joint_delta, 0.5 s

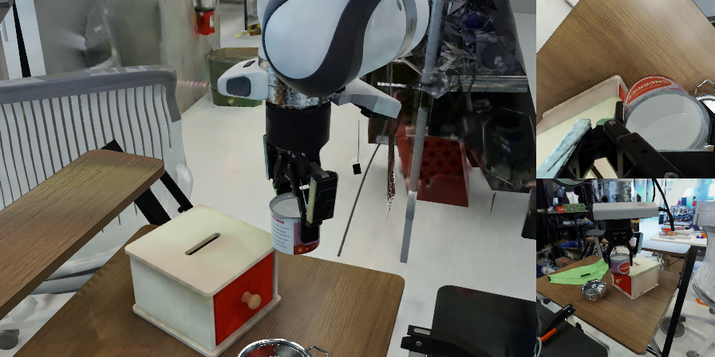R joints -15 20 -3 -126 1 145 -66, 525 -175 155, -1 0 -100, -72 70 1, 65. Camera 322 446 569, 32 -82 -47, -93 -36 0

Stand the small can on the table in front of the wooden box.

R399568490468537607355460
